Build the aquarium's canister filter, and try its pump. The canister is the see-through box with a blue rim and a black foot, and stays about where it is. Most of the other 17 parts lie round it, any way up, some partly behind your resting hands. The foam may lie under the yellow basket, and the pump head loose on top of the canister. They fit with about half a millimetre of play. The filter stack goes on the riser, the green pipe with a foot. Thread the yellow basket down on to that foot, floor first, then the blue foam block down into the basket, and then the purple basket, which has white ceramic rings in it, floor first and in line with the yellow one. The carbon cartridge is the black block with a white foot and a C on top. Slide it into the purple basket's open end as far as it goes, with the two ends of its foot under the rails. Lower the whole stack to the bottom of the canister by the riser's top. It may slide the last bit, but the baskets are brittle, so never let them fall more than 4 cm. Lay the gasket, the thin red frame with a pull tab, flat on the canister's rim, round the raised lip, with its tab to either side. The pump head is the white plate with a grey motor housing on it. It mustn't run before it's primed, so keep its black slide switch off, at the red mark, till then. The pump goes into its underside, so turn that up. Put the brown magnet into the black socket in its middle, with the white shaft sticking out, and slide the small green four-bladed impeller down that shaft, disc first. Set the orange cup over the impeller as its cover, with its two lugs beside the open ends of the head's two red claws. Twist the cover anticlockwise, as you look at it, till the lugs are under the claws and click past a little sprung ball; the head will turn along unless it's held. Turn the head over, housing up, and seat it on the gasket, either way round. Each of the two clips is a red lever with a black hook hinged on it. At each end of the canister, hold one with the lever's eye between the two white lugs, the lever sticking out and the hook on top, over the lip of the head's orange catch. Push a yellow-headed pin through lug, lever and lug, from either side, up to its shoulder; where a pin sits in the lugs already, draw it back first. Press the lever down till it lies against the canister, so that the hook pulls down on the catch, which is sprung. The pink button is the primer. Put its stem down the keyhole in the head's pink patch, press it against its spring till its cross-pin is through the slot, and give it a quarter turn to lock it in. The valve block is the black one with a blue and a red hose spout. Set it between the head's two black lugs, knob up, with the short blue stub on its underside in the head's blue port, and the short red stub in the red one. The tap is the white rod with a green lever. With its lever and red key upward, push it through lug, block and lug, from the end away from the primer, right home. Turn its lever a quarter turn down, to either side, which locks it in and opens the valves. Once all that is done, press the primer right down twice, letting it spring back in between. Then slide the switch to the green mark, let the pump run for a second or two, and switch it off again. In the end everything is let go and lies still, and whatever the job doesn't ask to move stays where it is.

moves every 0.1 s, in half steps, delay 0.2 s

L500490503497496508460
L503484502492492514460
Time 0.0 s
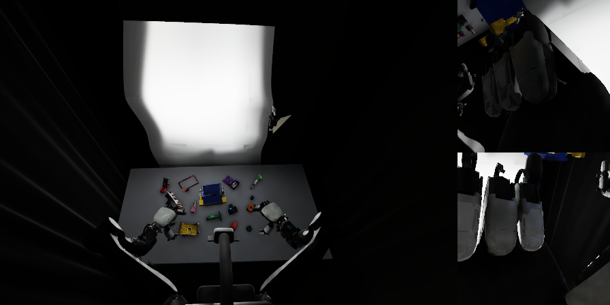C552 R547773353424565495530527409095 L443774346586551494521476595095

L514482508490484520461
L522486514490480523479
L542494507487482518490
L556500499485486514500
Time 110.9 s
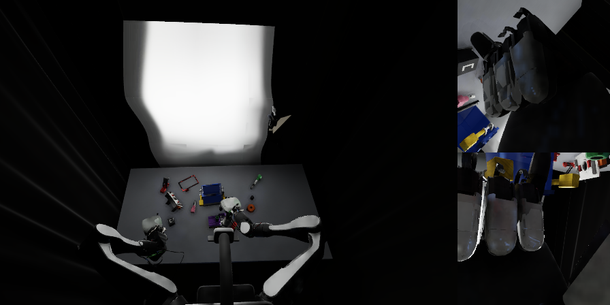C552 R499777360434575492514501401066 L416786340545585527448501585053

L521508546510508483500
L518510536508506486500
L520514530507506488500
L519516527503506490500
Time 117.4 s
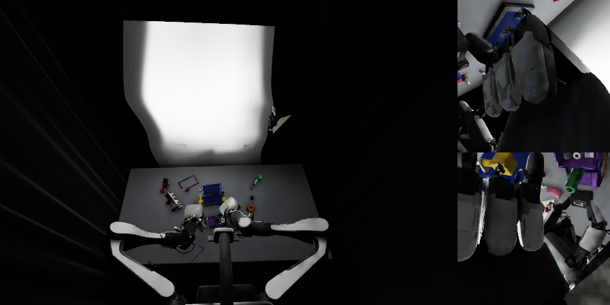C552 R513771355493599487546492411089 L471783354571570510485501599032

L524502501
L530504500
L533506503
L536504502
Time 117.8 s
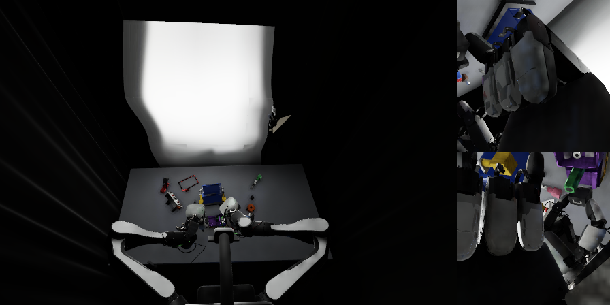C552 R513771355493599487546492411089 L473783354570571510485501599032

L534502501
L528500499
L518500499
L518502499
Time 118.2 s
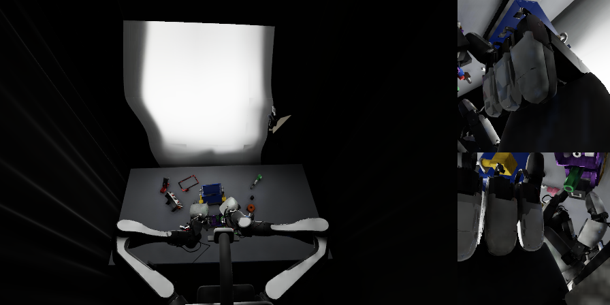C552 R513771355493599487546492411089 L478783355570570510485501599032

L517502500
L523500500
L524500498
L521502499
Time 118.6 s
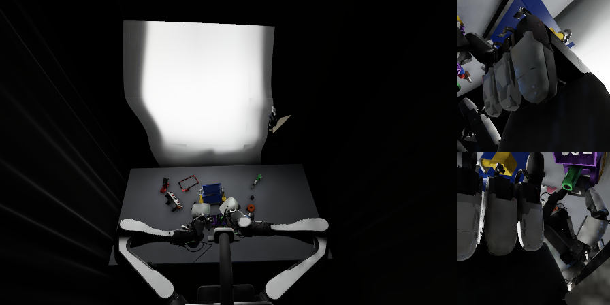C552 R513771355493599487546492411089 L480783356570571511485501599032

L514502498
L507502498
L505502496
L505500496
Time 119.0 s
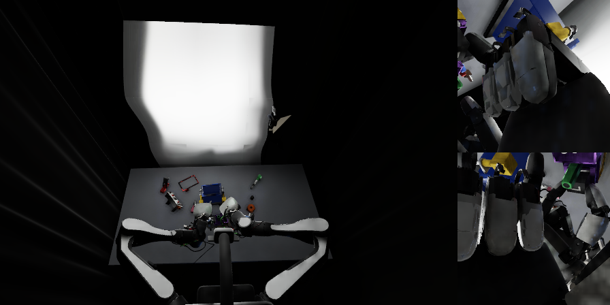C552 R513771355493599487546492411089 L482783356570570510485501599032

L504500498
L504502498
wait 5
L503500500
L506500502
L510500503
L513502502497502500490
L513502502
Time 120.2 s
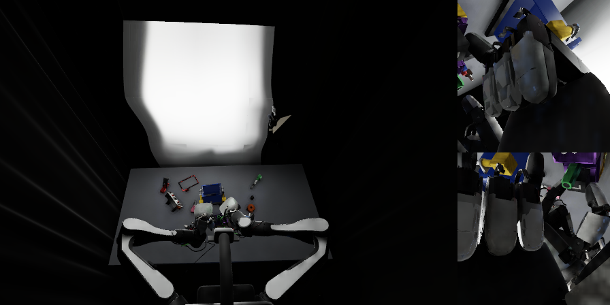C552 R513771355493599487546492411090 L484783356570570510485501599032

L509502502
hold
hold
hold
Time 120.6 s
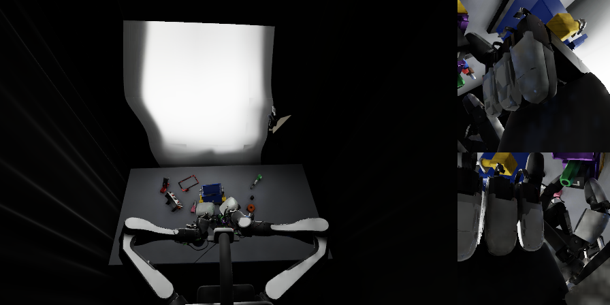C552 R513771355493599487546492411090 L486783357570570509486501599032

hold
L500500500500500500514
L500500500500500500514
L500500500500500500512
L497500500500500500506
L496500502500500500505
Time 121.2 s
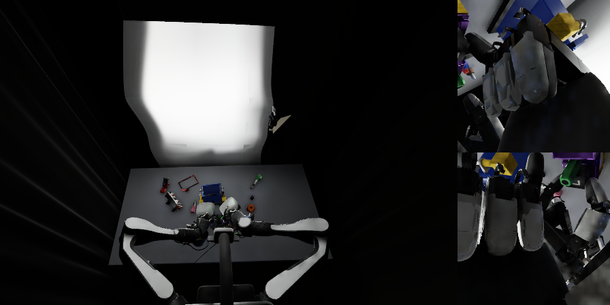C552 R513771355493599487546492411090 L486783356571570509486502599034

L496500502
hold
hold
hold
